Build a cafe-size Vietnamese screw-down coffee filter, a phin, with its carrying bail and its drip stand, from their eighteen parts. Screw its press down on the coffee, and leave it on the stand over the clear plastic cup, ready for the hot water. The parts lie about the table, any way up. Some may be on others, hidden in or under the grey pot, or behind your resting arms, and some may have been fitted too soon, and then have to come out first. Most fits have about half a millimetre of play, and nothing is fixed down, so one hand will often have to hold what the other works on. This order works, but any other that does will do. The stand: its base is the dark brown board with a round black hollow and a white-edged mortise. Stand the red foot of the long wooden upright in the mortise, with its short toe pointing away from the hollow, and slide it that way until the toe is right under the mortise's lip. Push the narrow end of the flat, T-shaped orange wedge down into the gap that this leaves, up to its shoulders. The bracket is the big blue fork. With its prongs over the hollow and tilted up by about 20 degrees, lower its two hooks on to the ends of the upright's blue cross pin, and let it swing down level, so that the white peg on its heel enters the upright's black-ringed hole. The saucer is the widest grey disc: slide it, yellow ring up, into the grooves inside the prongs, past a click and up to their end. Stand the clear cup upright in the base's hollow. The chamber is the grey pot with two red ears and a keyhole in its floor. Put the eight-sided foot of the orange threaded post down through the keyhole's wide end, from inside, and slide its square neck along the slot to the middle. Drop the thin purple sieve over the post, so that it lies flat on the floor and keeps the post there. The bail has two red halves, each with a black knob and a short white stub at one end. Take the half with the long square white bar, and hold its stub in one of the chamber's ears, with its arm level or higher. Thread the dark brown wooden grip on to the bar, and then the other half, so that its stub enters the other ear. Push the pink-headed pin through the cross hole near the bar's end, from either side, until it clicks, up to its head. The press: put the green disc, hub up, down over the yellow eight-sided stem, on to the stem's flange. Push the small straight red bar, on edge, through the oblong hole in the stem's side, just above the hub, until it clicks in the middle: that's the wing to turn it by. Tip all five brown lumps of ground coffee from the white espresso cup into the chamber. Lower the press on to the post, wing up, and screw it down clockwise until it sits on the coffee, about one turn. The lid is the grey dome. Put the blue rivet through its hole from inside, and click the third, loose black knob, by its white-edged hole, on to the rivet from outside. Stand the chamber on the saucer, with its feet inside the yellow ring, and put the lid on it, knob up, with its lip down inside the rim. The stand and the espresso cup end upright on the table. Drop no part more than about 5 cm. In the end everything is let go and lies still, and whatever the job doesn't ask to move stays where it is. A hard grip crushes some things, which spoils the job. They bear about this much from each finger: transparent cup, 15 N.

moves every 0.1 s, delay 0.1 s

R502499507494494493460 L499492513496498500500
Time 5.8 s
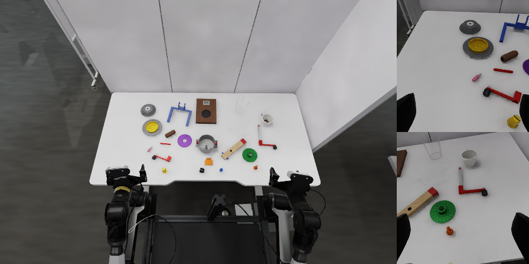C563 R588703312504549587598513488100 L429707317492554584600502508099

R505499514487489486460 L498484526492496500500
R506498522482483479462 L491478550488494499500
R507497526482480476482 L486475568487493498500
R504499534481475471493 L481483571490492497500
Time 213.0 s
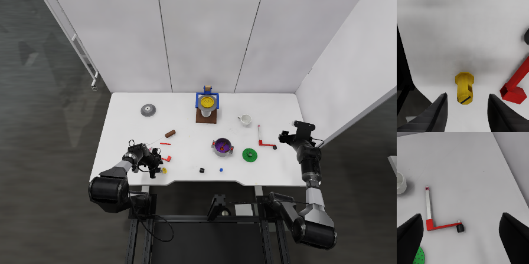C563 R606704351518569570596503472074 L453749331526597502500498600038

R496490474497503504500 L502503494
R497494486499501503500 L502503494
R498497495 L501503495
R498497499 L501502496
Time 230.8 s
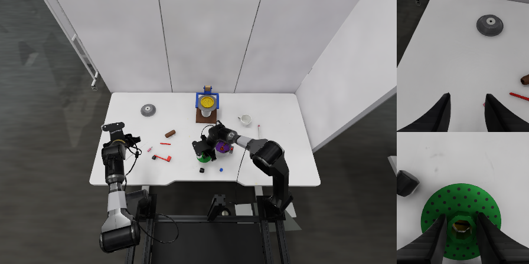C563 R507752347475596490463500593028 L420702350485575565598501522032

R501510500
R501511500
R501511501
R502511501
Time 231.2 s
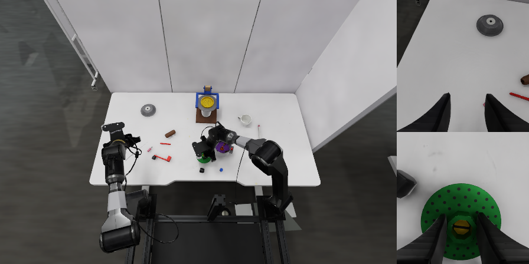C563 R507755347475596489463500593028 L420702350485575565598501522032

R502510501
R502510500
R501511500
R501512500
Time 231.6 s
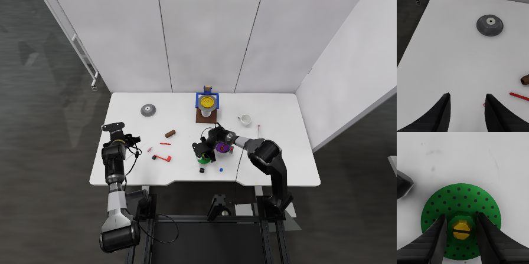C563 R507757347475596489463500593028 L420702350485575565598501522032

R501511500
R502507500
R502504500
R502503500
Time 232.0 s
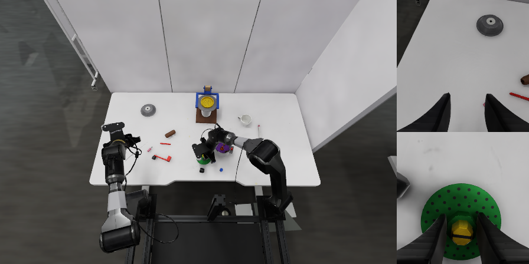C563 R507759347475596489463500593028 L420702350485575565598501522032

R502502500
R502502500
R501502500
hold
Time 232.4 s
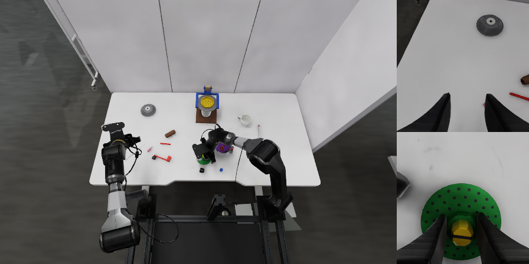C563 R507759347475596490463500593028 L420702350485575565598501522032

hold
R501501500500500500514
R501501500500500500511
R501500500500500500509
hold
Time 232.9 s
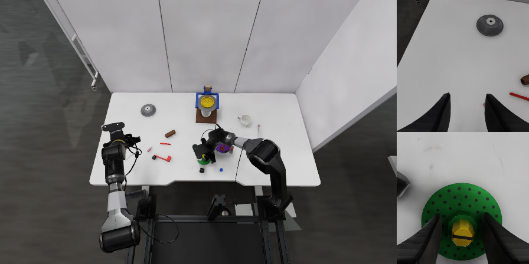C563 R507760347475596490463500593038 L420702350485575565598501522032

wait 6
R503488501
R506476503
R490465513501505503500
R473460522502510505500
R452464530502516509500
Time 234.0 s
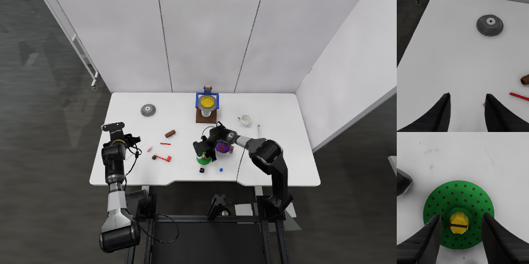C563 R505751351471595492467498594038 L420702350485575565598501522032

R441471533502519510500
R434481529499521511500
R429485525497522512500
R430494520494521513500
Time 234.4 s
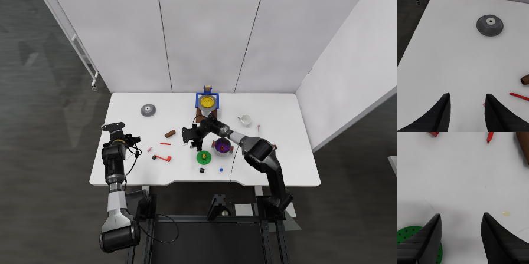C563 R484743363458591503490493599038 L420702350485575565598501522032

R430500516492521513500
R447517508492516508500
R463530503492511504500
R478531499495505500500
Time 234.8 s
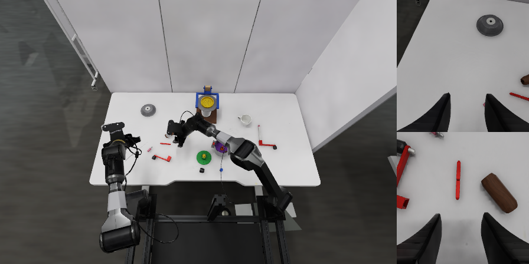C563 R466747368450586505510500599038 L420702350485575565598501522032

R484526499497502500500
R489513499
R492503498
R494498498
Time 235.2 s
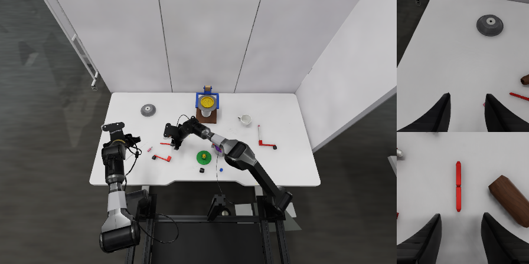C563 R464755368451587504512503599038 L420702350485575565598501522032

R495497498
R496498498
R496499497
R496500497
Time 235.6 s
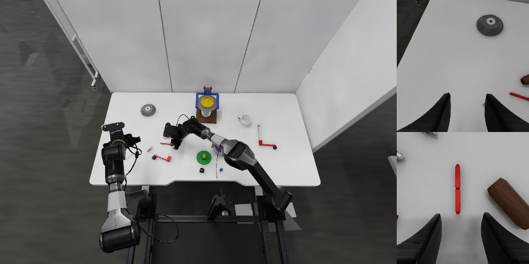C563 R463754368450587504512502599038 L420702350485575565598501522032

R497500498
hold
hold
hold
